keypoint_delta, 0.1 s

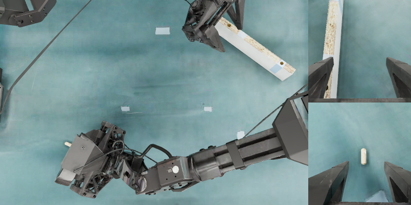R -177 637 39, -78 52 34, 40 1 92, 42. L 166 587 279, 59 66 -46, -61 -1 -79, 61. Camera 687, 0 98 22, 100 0 0

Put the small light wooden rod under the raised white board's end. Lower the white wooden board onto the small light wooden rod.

R500500500502500504498500496 L513510513511498505503500510
